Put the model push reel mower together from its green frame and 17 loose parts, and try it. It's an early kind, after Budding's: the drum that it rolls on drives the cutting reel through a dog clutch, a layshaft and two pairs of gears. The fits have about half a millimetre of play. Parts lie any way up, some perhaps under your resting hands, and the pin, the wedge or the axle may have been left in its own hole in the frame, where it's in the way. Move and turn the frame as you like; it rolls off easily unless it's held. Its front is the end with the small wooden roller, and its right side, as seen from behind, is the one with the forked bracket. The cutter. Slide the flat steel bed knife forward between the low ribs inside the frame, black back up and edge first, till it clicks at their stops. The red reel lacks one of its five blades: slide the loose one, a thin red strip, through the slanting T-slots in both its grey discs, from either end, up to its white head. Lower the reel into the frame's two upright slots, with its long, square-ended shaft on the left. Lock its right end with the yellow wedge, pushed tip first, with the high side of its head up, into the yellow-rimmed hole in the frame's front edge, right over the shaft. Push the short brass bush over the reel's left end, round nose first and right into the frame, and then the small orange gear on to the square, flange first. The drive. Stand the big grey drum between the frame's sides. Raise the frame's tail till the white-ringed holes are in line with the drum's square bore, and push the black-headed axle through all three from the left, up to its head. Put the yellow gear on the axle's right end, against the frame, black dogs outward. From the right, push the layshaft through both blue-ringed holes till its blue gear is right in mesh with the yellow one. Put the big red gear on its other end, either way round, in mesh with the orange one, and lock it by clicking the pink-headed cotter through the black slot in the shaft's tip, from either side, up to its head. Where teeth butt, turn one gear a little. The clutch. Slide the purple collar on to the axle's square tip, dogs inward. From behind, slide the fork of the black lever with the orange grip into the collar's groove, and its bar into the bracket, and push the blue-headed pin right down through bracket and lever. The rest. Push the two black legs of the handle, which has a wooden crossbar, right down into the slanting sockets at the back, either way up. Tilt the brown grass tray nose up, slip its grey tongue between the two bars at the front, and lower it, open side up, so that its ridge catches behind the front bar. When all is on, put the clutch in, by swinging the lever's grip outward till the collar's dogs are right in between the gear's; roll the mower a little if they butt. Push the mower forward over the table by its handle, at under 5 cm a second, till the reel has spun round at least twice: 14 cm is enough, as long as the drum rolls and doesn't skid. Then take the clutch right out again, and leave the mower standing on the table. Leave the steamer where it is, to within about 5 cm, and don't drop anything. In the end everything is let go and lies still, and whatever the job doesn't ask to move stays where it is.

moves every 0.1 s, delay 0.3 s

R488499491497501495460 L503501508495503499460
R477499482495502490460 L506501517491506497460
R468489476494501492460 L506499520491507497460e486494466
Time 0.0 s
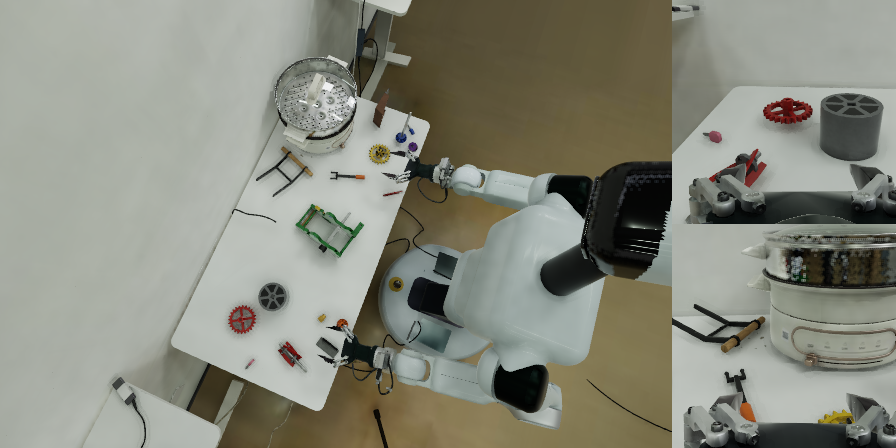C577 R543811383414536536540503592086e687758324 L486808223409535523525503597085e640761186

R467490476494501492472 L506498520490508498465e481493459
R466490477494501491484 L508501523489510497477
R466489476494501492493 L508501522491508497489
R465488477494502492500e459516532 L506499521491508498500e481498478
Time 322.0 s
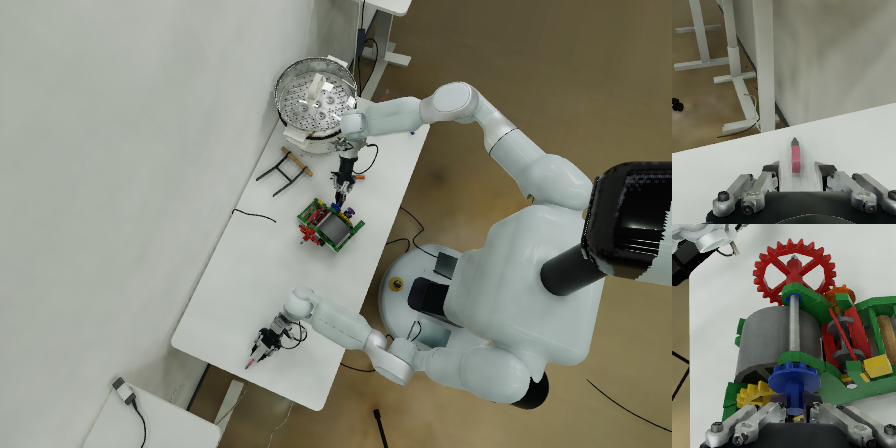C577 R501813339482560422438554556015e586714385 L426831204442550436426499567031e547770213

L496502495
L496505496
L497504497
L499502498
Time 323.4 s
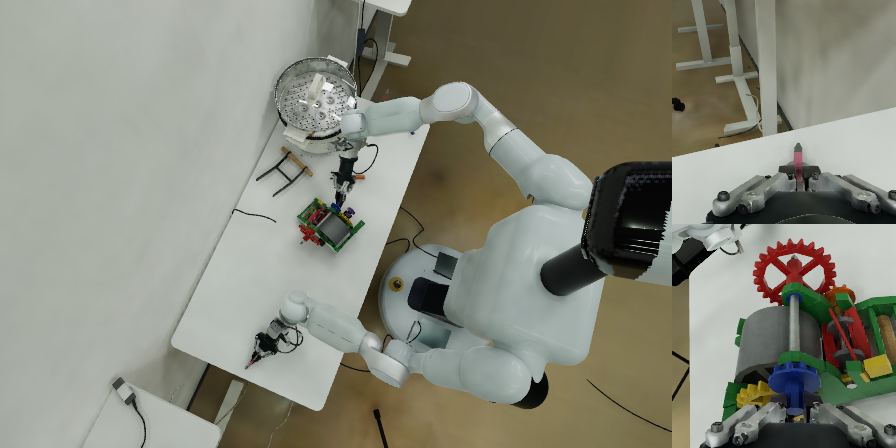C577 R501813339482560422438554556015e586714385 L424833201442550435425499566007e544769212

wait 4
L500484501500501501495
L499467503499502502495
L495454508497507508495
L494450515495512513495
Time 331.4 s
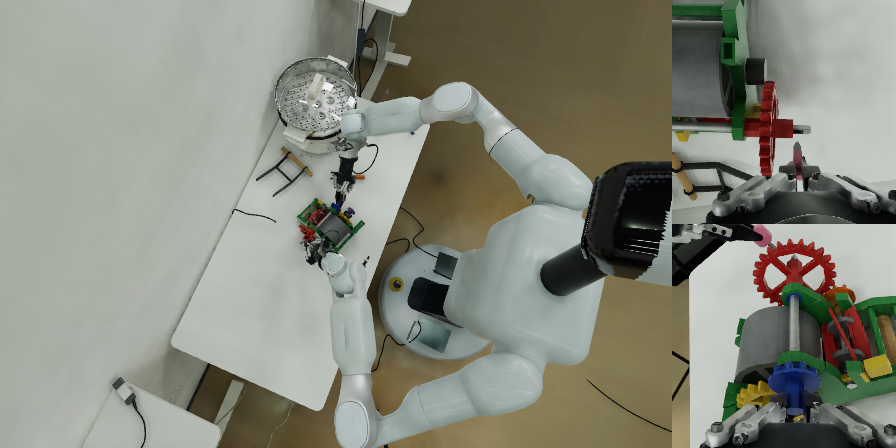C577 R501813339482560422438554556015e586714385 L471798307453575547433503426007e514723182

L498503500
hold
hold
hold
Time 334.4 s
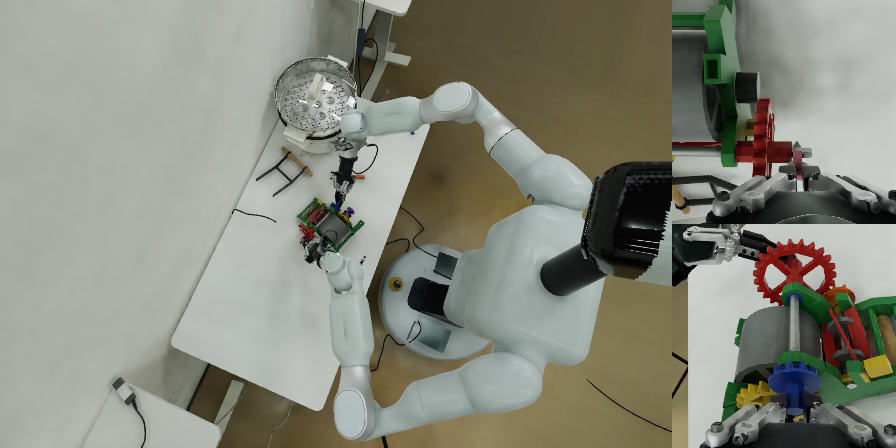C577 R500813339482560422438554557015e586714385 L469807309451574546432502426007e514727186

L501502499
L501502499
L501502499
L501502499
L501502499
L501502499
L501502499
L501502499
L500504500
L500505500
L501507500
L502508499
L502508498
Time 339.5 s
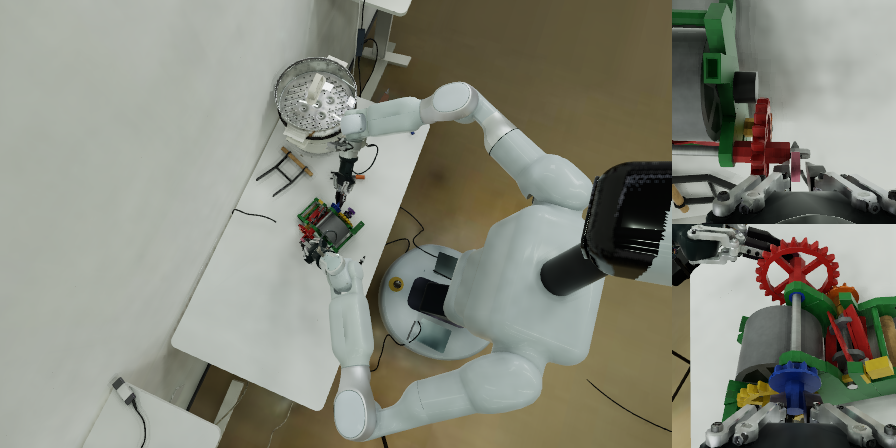C577 R501813338483560422438555556016e586714385 L468807309451573547433502426015e514727186

hold
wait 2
L500499500500500500486
L500499500500500500486
L500500500500500500494
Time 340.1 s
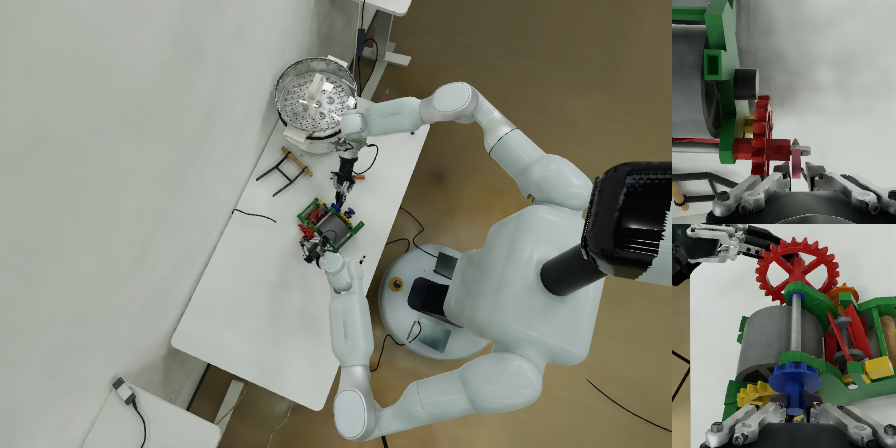C577 R501813338483560422438555556016e586714384 L468806309451573547433502426011e514727186

L500500500500500500495
L500500500500500500495
L500500500500500500495
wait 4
L500502500
L500503501499502499495
L501505501
L501506501499502499495
L502505500
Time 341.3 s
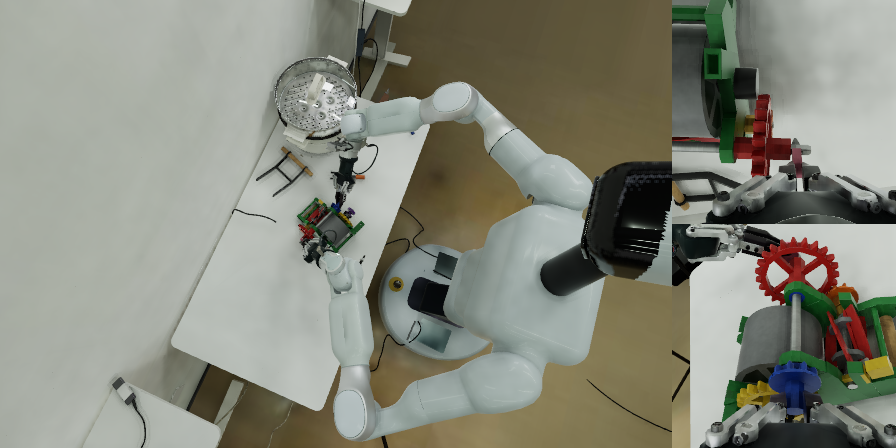C577 R501813338482560422438554556016e586714384 L468806310451573547432502427007e514726186

L502505499
L503505499
L503505499
L503505499
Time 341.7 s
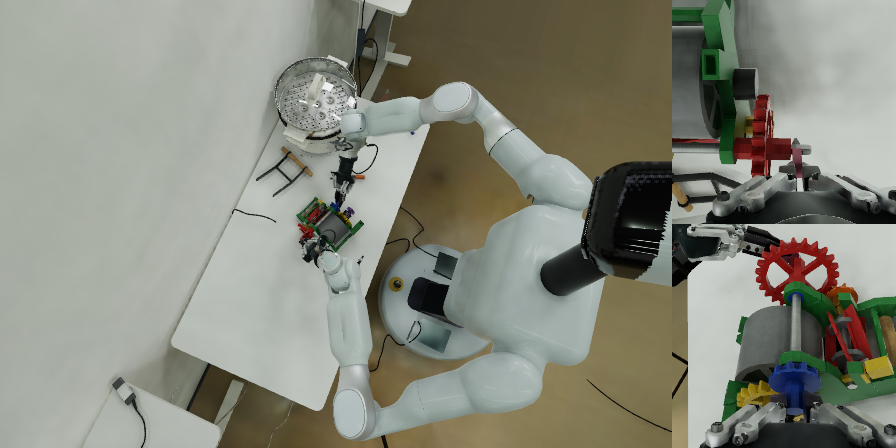C577 R500813339482560422438554557016e586714384 L467807310452574548431502428007e514726187

L503505499
L503504499
L503504499
L503504499
L503504499
L503504499
L502504499
L502504499
R501500500500500499514 L503504499499501500514
R501500500500500499508 L503504499499501500508
R500500500500500500505 L502503499499500499505
R499499502
R499499502
R499499502
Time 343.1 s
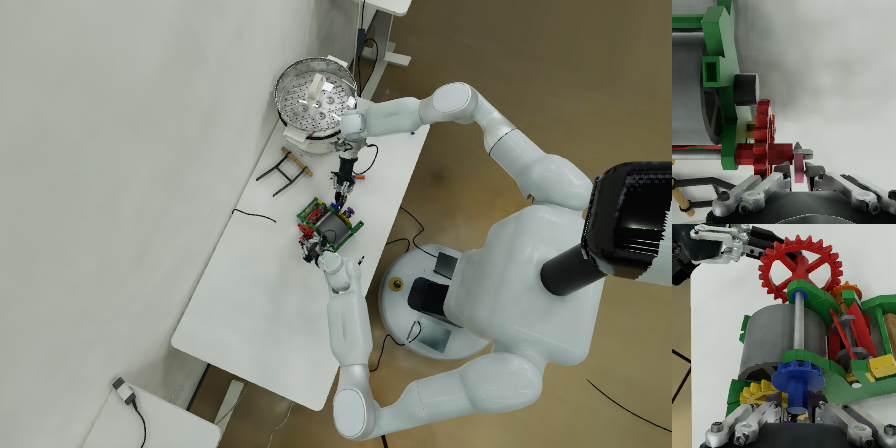C577 R501813338483560422438555556023e585714384 L468808310453574547430501428014e514726187

R500493510 L501495498501500501500
R501488517 L502489497
R503484526 L506481491
R506483531502502500500 L510474488
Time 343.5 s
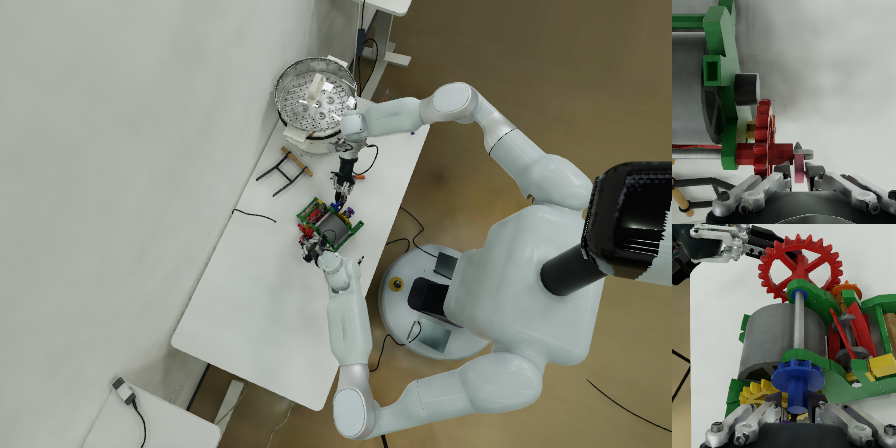C577 R501813338483560422438555556023e586713385 L468808310453574547430501428014e514726186

R513493531508508499500 L506480493
R520502526513513497500 L502490500
R527503521513513496500 L499496501
R527502520513513497500 L498496500
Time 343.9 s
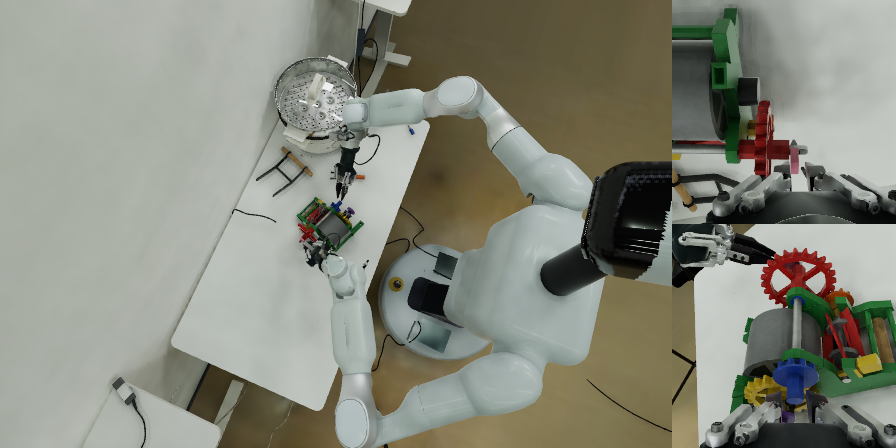C577 R503808349478566428443551564023e594708390 L472801306453574548430501428014e514724182

R525502520513514498500 L498497500
R525502519512514499500 L498498500
R525503518512514499500
R525503518512515499500
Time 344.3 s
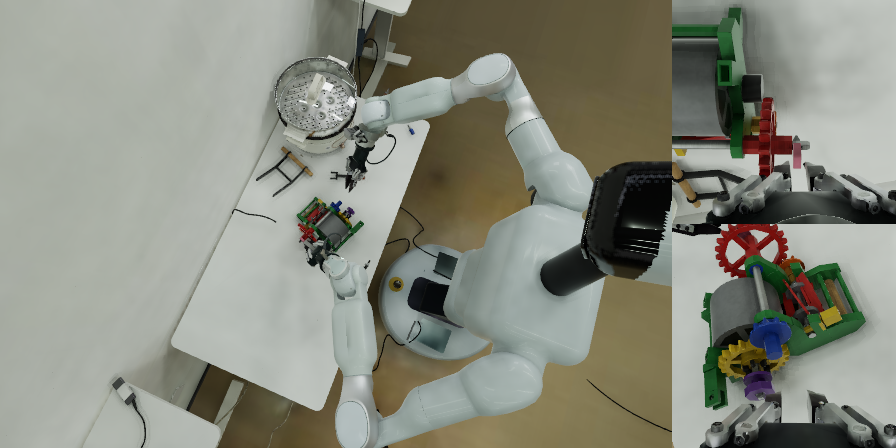C577 R513811357468580449459537583023e611701396 L472801306452574548430501428014e515723181

R524503517511515500500
R524504517511514500500
R526506517511515500500
R525506516511515500500
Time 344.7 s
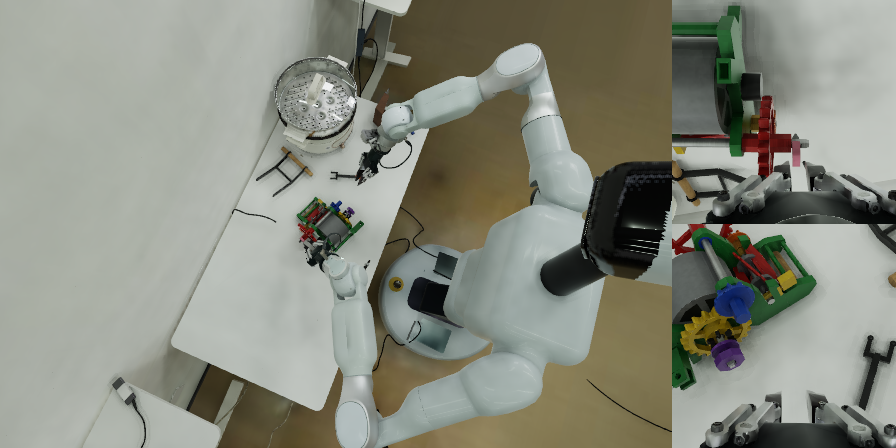C577 R520812364460586469477523595023e625698399 L472801306452574548430501428014e515723181

R517504508506508500500e512495500
R513505506504506501500
R512506514507509501500
R515507510506509500500
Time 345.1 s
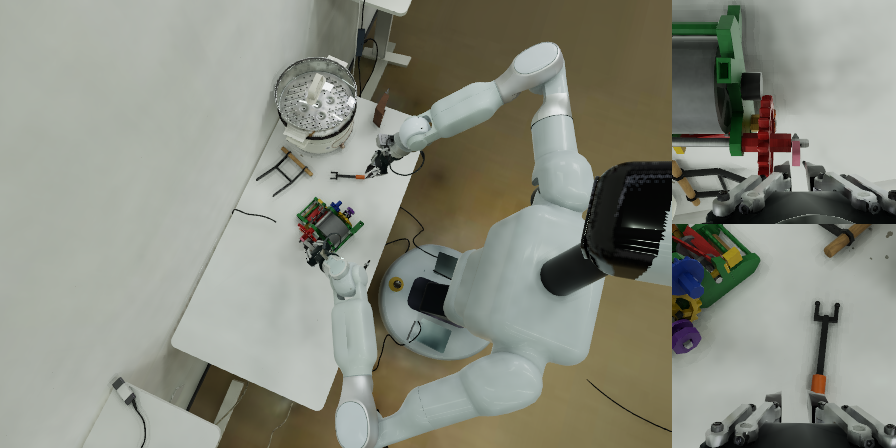C577 R528815370456589489494509599023e634698399 L472801306452574548430501428014e515723181

R512506505504506500500
R507508504502502500500
R504509503
R503510505
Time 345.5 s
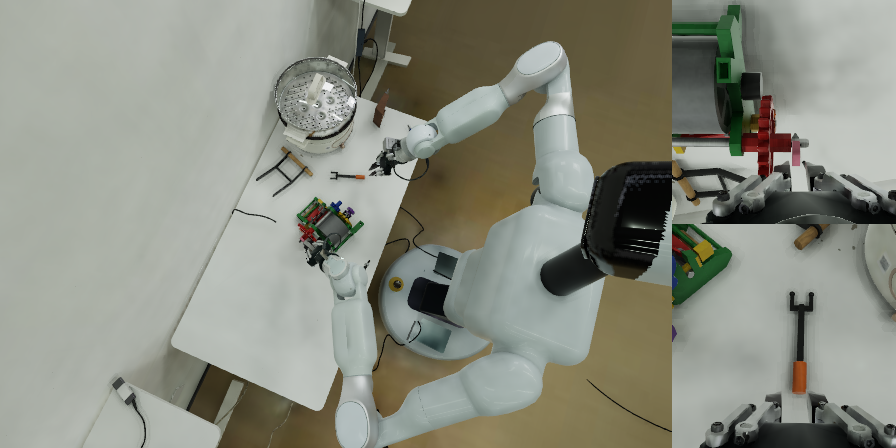C577 R531816374453588502506501600023e635698399 L472800306452574548430501428014e515723181

R501509504501501499500
R501509505
R501509503
R502507503
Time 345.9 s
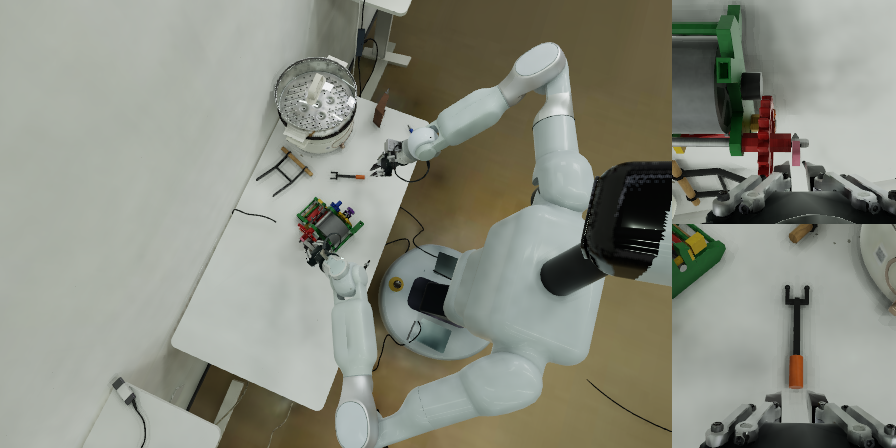C577 R531819375453588503506500600023e635699399 L472800306452574548430501428014e515723181

R502504502
R502502502
R502502502
R502502502
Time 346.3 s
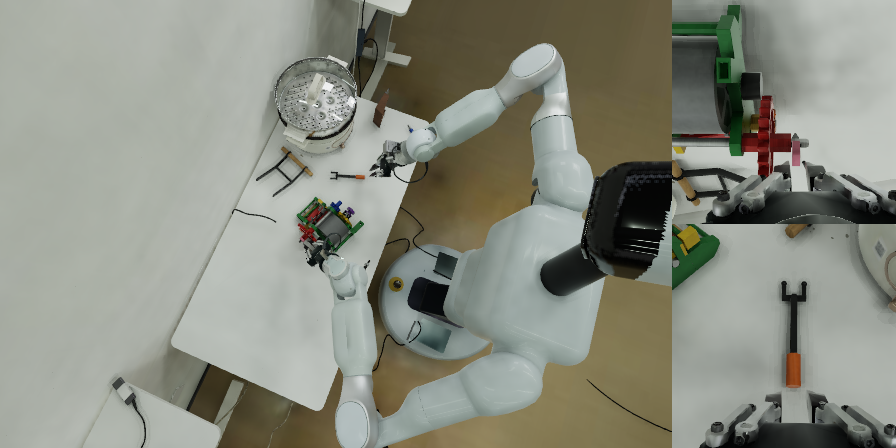C577 R531821375453588503507500600023e633699399 L472800306452574548430501428014e515723181

R501501502
hold
hold
hold
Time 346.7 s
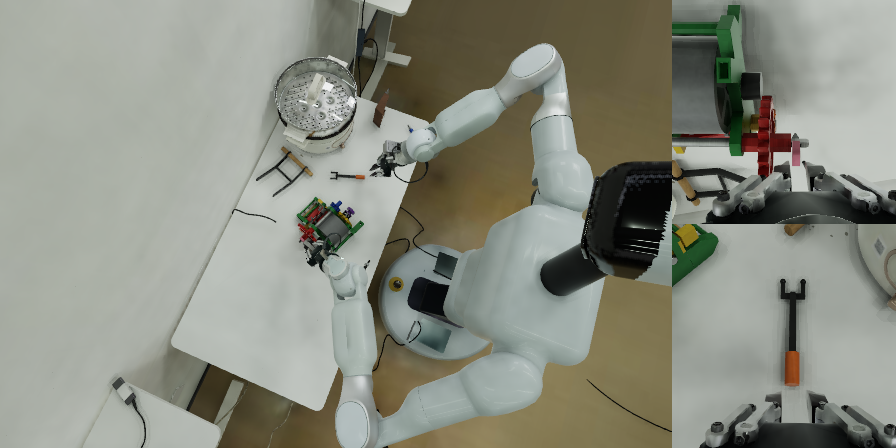C577 R531821376454589503507500600023e633699399 L472800306452574548430501428014e515723181

R491507500500501500516
R484513500500501500516
R484512498500500500511
R488511499
R490511499
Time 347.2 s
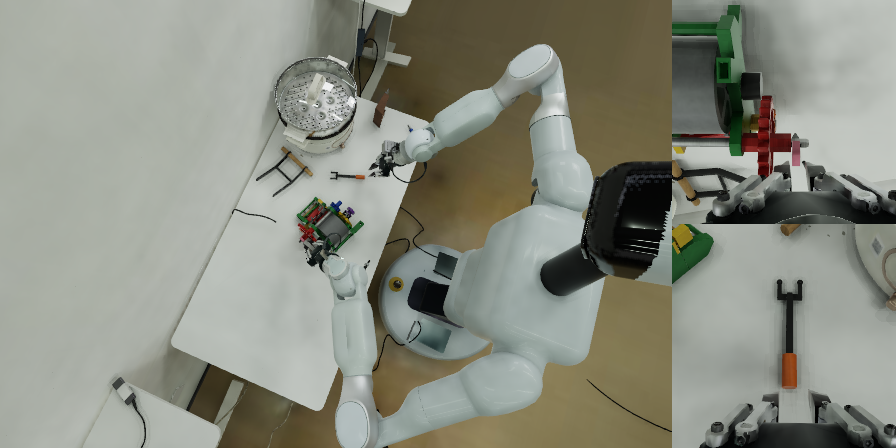C577 R528824377454589504508499600035e630700399 L472800306452574548430501428014e515723181

R492510499
R494508499
R495505499
R496505499
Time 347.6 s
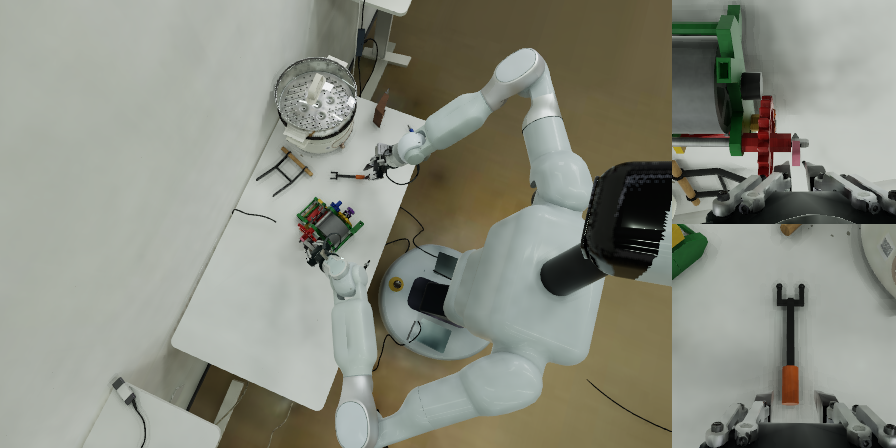C577 R524828377454589504508499600038e624702398 L472800306452574548430501428014e515723181

R495506498
R495506499
R496506498
R497503499
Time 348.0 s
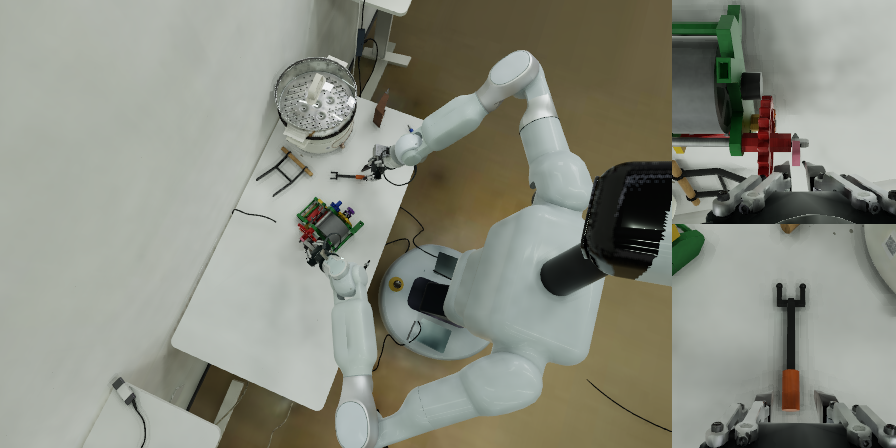C577 R523831377454589504508499600038e621704398 L472800306452574548430501428014e515723181

R498501498
hold
hold
hold
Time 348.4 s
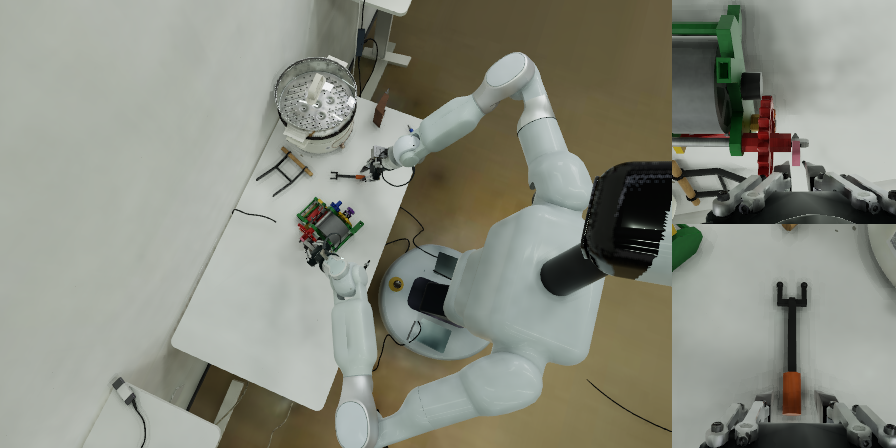C577 R522832377454589504507499600038e620704398 L472800306452574548430501428014e515723181

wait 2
R500500500500500500463
R500500500500500500463
R500500500500500500475
R500500500500500500486
R500500500500500500486
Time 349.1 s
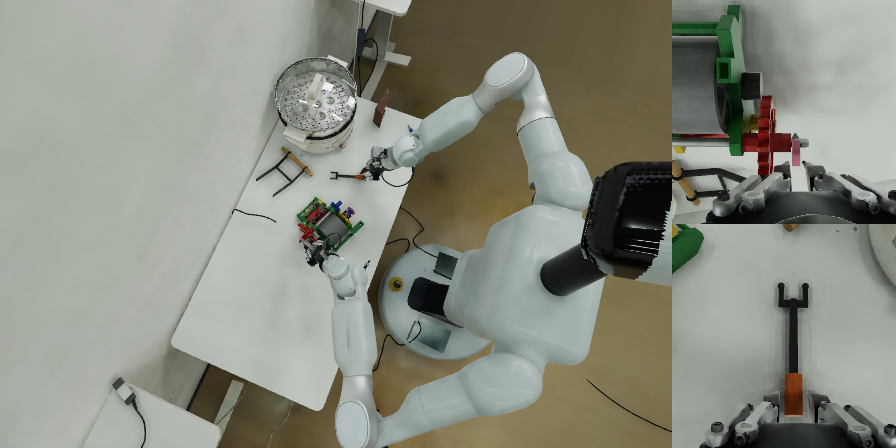C577 R522832377454589504508499600015e620705398 L472800306452574548430501428014e515723181

R500500500500500500486
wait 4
R499485499501499501490 L500497496500499500514
R498470499502498502490 L501494493500499500514
R497474500502499502490 L501495495500500500509
R494474499507496504490 L502495496
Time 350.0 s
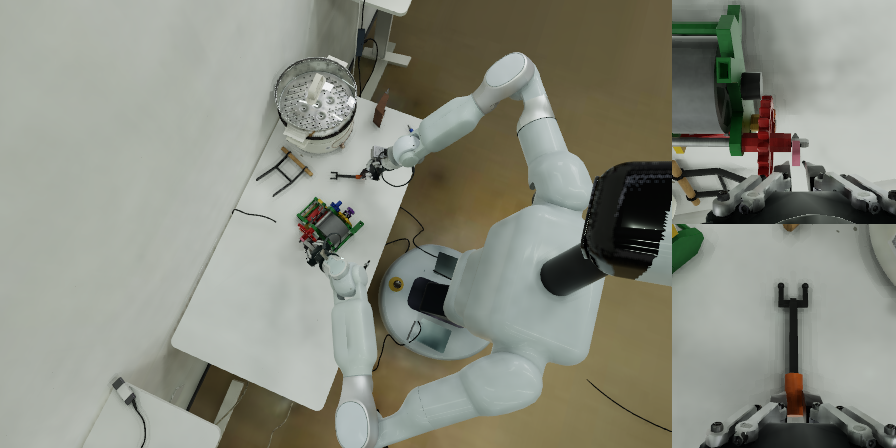C577 R522829376454588504506499600015e621703398 L471800305452574547431501428021e515723180

R492469494511491506490 L502495493
R494476492507493505490 L502496495
R495477493508493506490 L502496495
R493471493512490507490 L503494493
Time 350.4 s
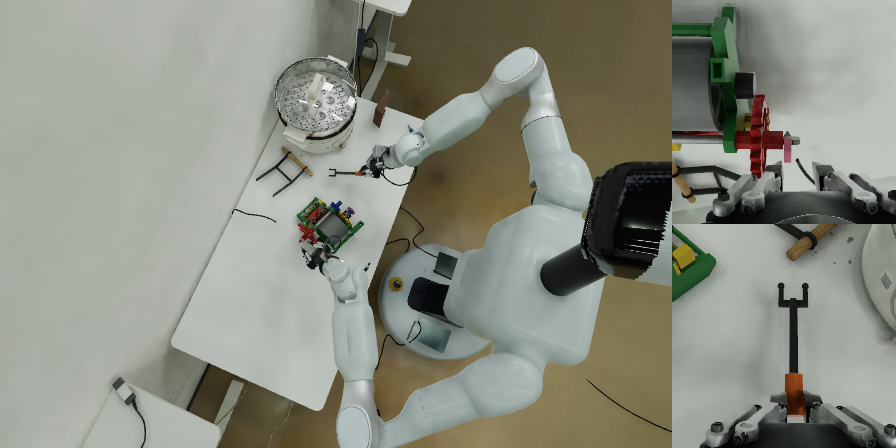C577 R519819375448585509500489599015e624701399 L471798303451574547431501427027e515722178

R491468488512488508490 L502493491
R490469489513488509490 L503492492
R492474489513489509490 L503493492
R492476487512489509490 L503493492
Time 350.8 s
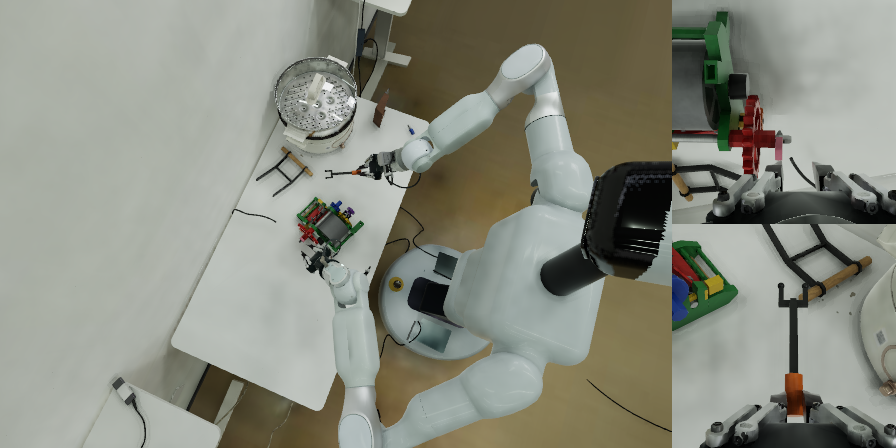C577 R515806372437576514487471595015e627698399 L471795299451574547431501427027e517720174

R492478486511488509490e507502500 L506494495501500499500
R492480487511488509490e506503500 L508494498503500498500
R493484487511488508490 L509495500504499498500
R493486486512488508490 L510497500503498498500
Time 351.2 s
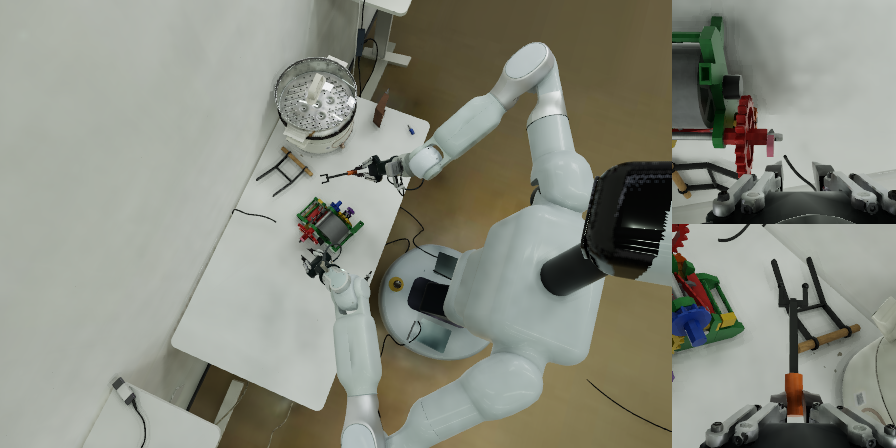C577 R511797367425565516478454586015e628698399 L472793296452574547431502427027e518718171

R493488485512488508490 L512498500503499498500
R493489483511487508490 L512497500503499498500
R494490483510487508490 L511497500503499498500
R494490485511487508490 L511496501503499498500
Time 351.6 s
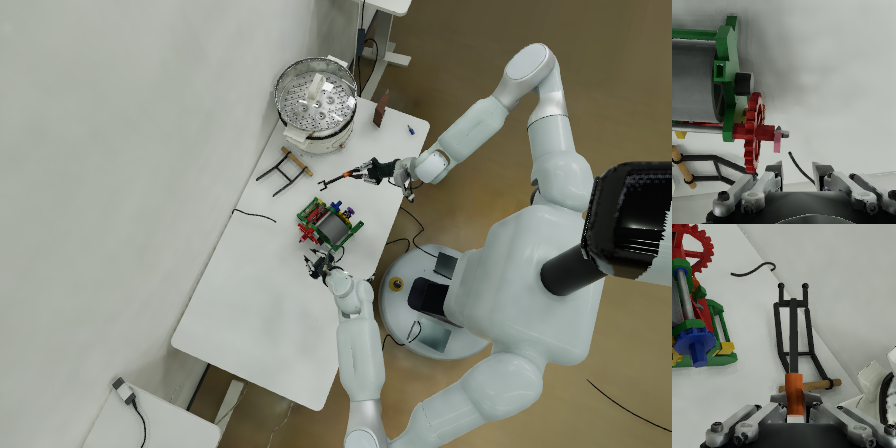C577 R507790362415552512471436571015e629698399 L475791296452572550433507426027e519718169

R493489485511487509490 L511497500503499498500
R493489485511487509490 L511497500504499498500
R494491485511487508490 L511498500504499498500
R494490484511487507490e500502500 L511498500503499497500
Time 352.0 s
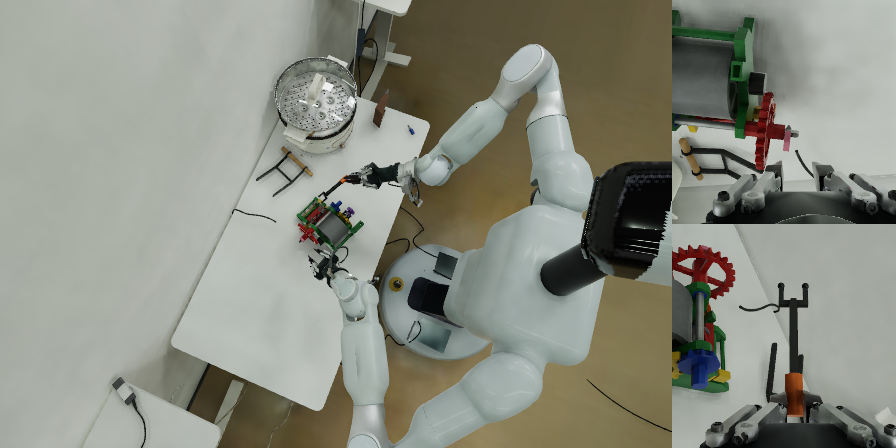C577 R503784354407537500468420551015e627698399 L479789296453571553435512425027e521718166

R494490484511486507490e501502500 L512497500503499497500
R494490485510486508490 L511496500503499498500
R495491487511487508490 L512497500503499498500
R496491484511486507490 L511497500503499498500e506506495
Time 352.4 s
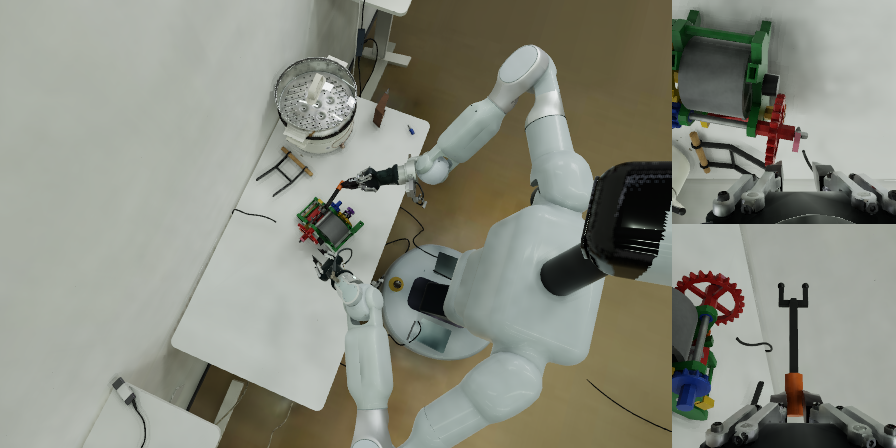C577 R500779347405529487469411533015e626698399 L482787295454570555437518424027e523719164

R496490483511485507490 L511497500503498498500e506506494
R495491485511486507490 L511497500503498497500
R496492484511486507490 L511497500503499497500
R496491483511485506490 L510496499503499498500
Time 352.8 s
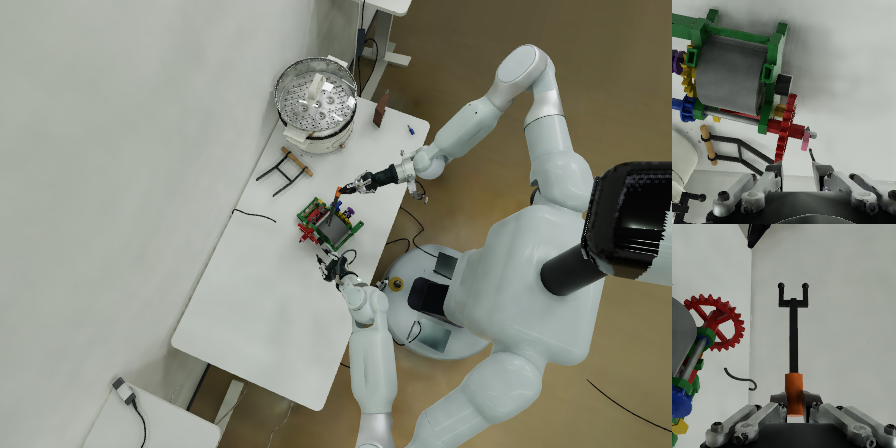C577 R499775340407521471474404513015e624697399 L486786295454568557439522424027e524719162

R497492484511485506490 L511497500504499498500
R496491485511485506490e495498500 L512497501504499498500
R497492484511485506490e495498499 L511497500503499497500
R496491485511486506490 L511496500503500497500
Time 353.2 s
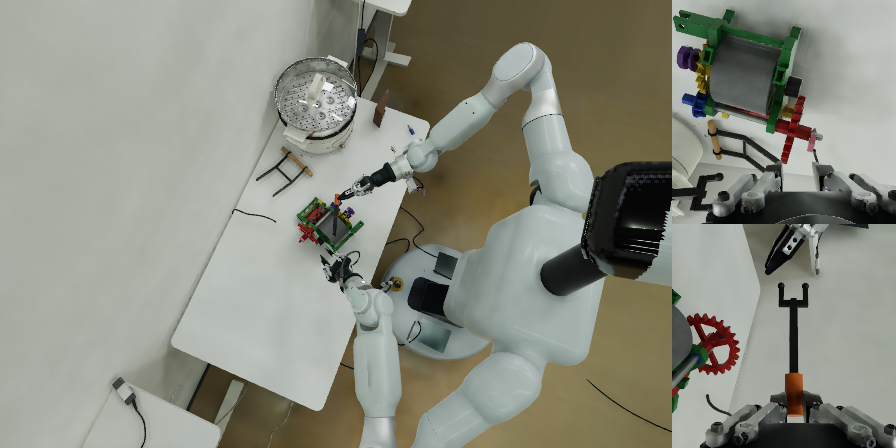C577 R498772331415519452484402490015e621695399 L489784295454566559442529424027e526719160

R497492484511486505490 L510496500503499498500
R498492485511485505490 L511497500503499498500
R499494486512485505490 L512497501503499497500
R498494486512485505490 L511497500503499497500
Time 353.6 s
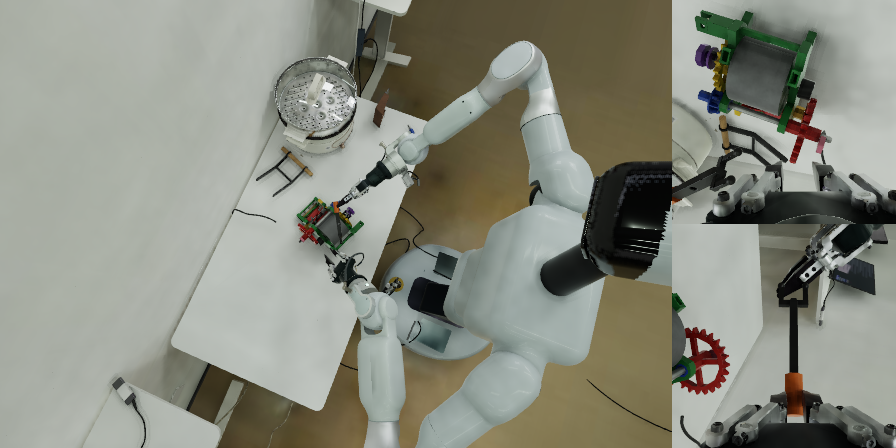C577 R497769325424521439494404474015e618693398 L492782295455565561444533424027e528719158

R498493485512485504490 L511497500503499498500
R498494486512485504490 L511497500503499498500
R499495487513485504490 L511497501503500497500
R499496487513485503490e485491495 L510497501503500497500
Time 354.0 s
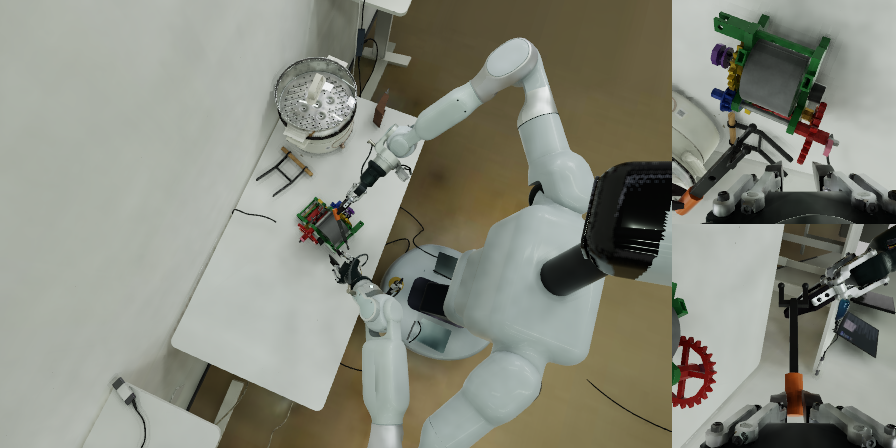C577 R498767318439529426509410457015e611689397 L496780294456564563447539424027e529719156

R499497487513485503490e484491495 L509497500503499498500
R497497488512486504490 L510498501503499498500
R498501488513486503490 L510498501503499498500
R499504489514485502490 L510498501503499498500
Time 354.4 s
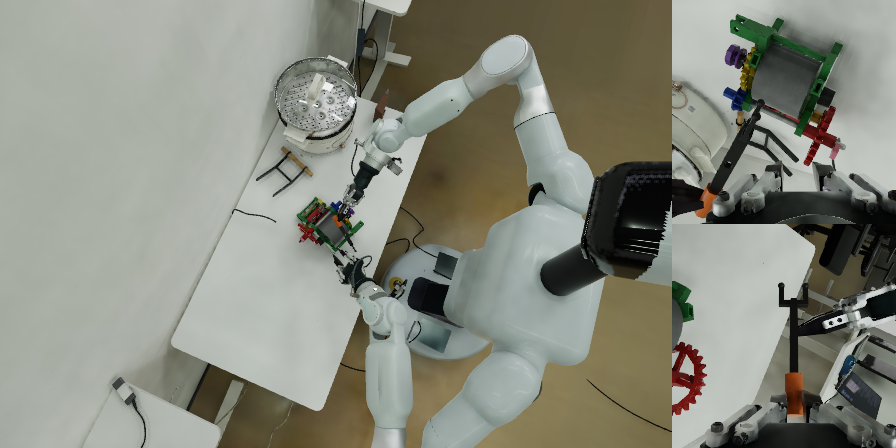C577 R499767312455542421523420444015e604684394 L499779295457562565449543425027e531719155

R499507489514485502490 L510498501502500497500
R498509490514486502490 L510498501502500497500
R500512491514486501490 L509497501503500498500
R500514492515486501490 L510498502503499498500
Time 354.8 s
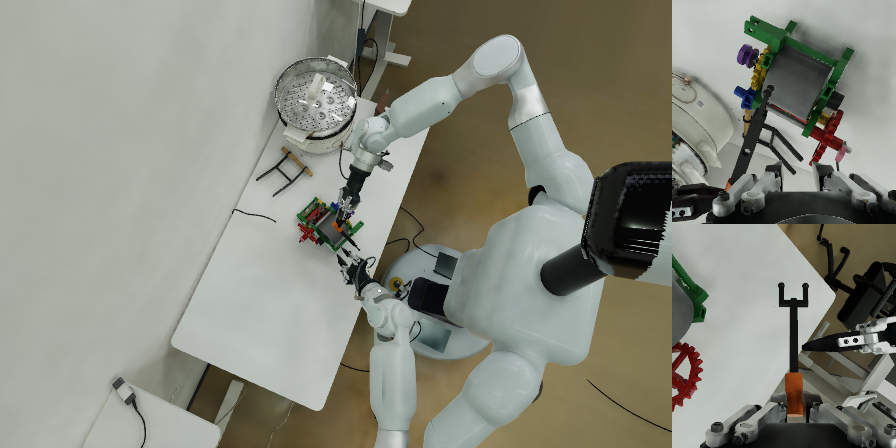C577 R499769309468554422536431437015e596680391 L502778295458561567452547426027e532719154

R499517492515487501490 L509499502
R499518492515487501490 L509500503501500498500
R499519494514488500490 L508501505
R499517496511491500490 L506502506e501508503
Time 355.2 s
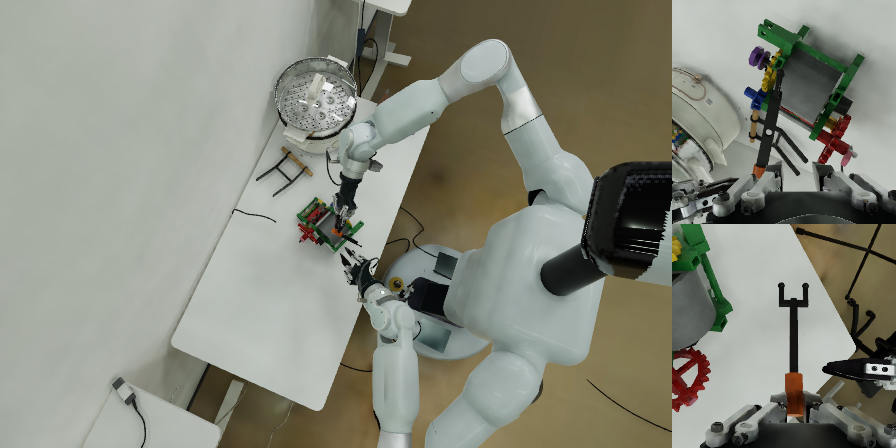C577 R499776305483571432551447432015e584674383 L505777295458560568454551427027e533720153

R499514497509493500490 L505502505e501508503
R500510499507495500490e485486482 L504501503
R500504499503498501490e490486486 L502502503
R500501502 L501503505
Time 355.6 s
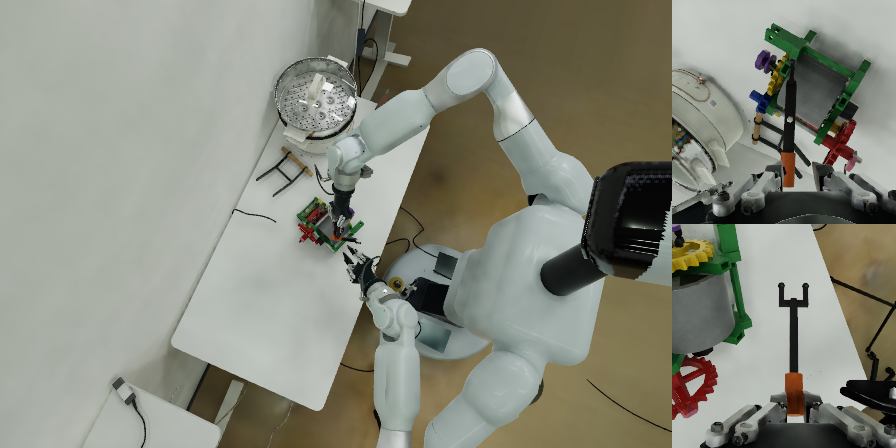C577 R499782303491580441559456432015e577671377 L506777296458560568455552427027e532721154

R501500502 L500505505
L500505504
L500505504
Re496493493 L500505504
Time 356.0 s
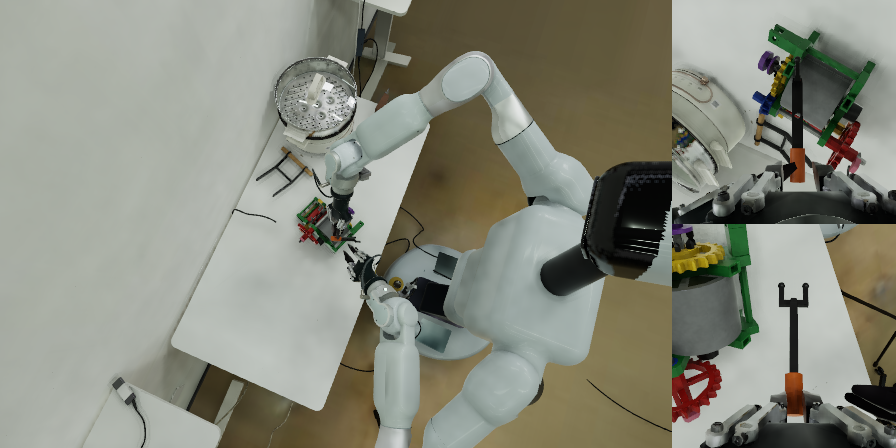C577 R498783303491581443561459432015e574668374 L506777298459560569454552428027e532722156

Re496492492 L499505504
L499505504
L500504503
L501503501
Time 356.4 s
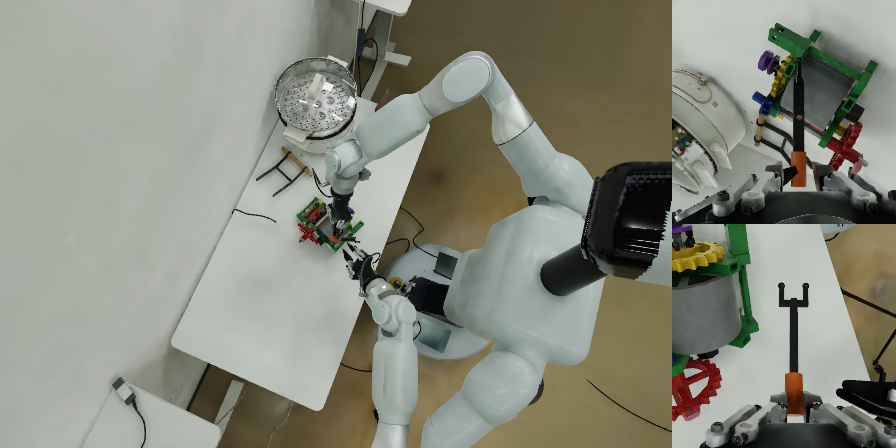C577 R498783303491582443561459432015e573667373 L506779299459560569454552428027e531723157

L502502501
L502502501
L502502501
L501502500
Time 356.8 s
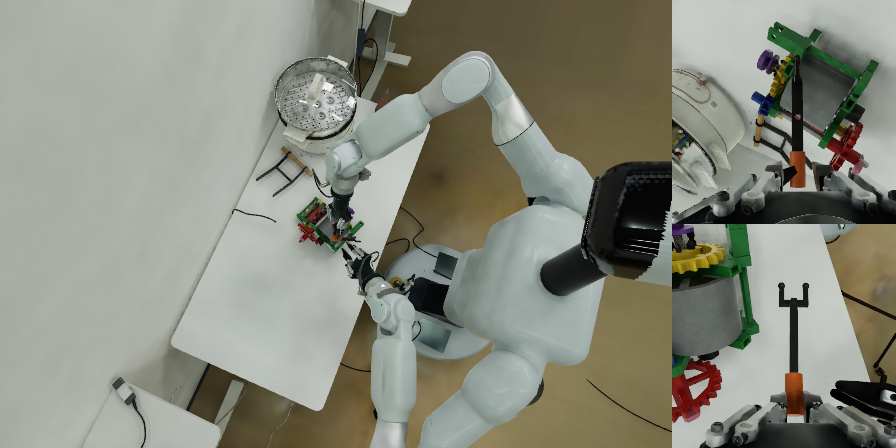C577 R498783303491582443561459432015e573666372 L505779300459560569454552427027e531724157

hold
hold
hold
L499508506501500501500
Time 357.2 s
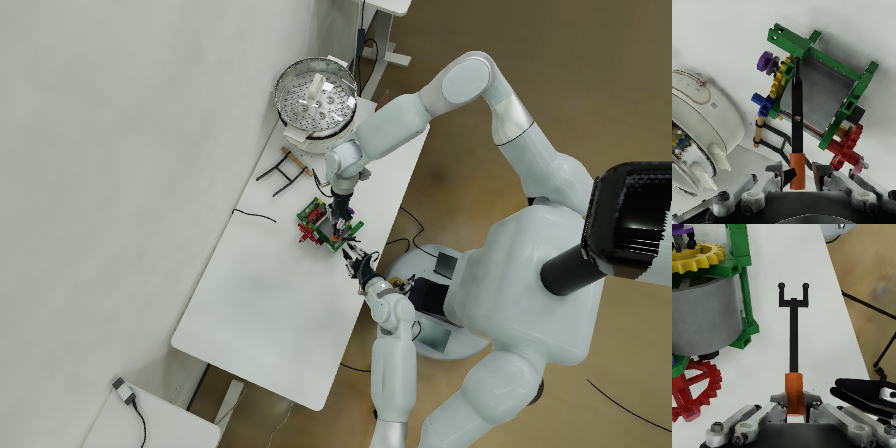C577 R498783303491581443561459432015e573666372 L505780300459560569454552427027e530725159

L497515512501499501500
L497519513500499500500
L496515511
L496511508499499501500
L496507507
L496506506
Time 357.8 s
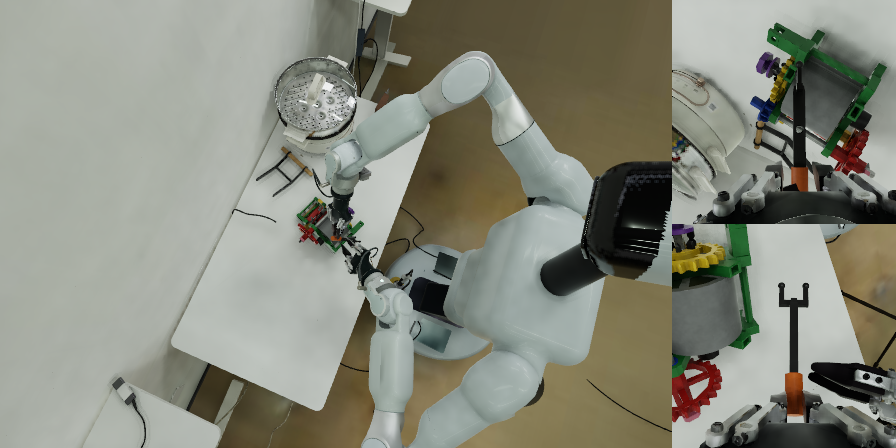C577 R498783303491581443561459432015e573666372 L504786305457559569454551427027e529729163

L495505505
L496505505
L498503504
L498503504
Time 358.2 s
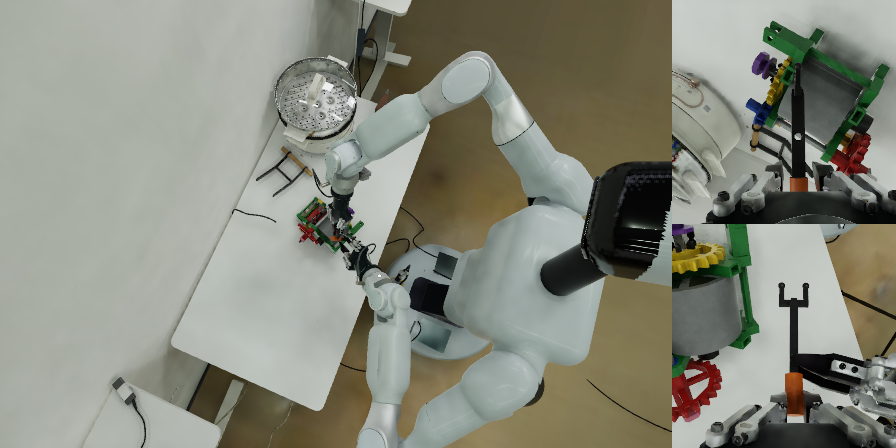C577 R498783303491581443561459432015e573666372 L502788307457559568454551427027e528731166

L497503505
L497503504
L498502502
hold
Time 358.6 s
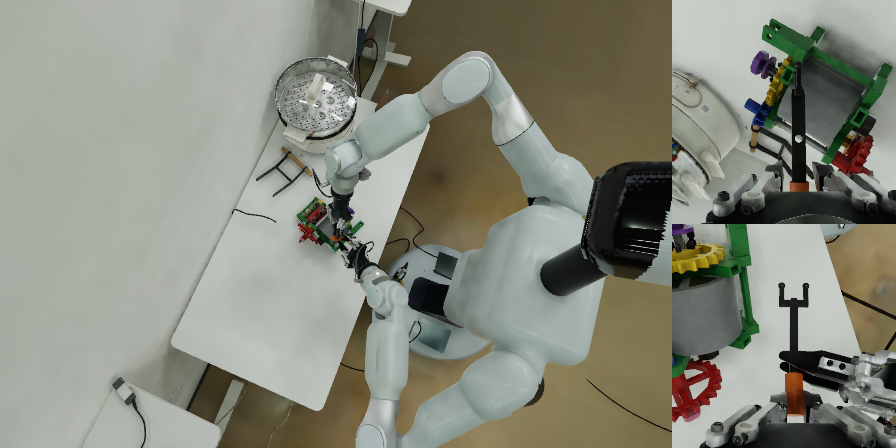C577 R498783303491581443561459432015e573666372 L501790309457559568454551427027e527732167

hold
hold
L501500500500500500473
L501500500500500500473
